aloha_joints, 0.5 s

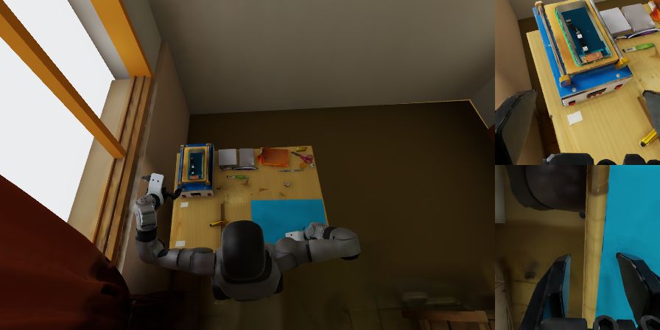R joints -63 -107 110 -30 22 1 34, 78 -222 42, -16 31 -94, 99 3 -16, 36. L joints -30 78 28 -9 -44 85 -46, 297 279 250, 71 -30 -63, -36 -93 4, 81. Camera -141 3 1169, 49 -3 -87, -6 -100 0
[-0.529, 1.367, 0.484, -0.149, -0.770, 1.484, -0.798, 1.00, -1.101, -1.860, 1.927, -0.530, 0.389, 0.023, 0.601, 0.44]

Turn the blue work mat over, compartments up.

[-0.529, 1.367, 0.484, -0.149, -0.770, 1.484, -0.798, 1.00, -1.131, -1.879, 1.965, -0.504, 0.477, -0.033, 0.549, 0.44]
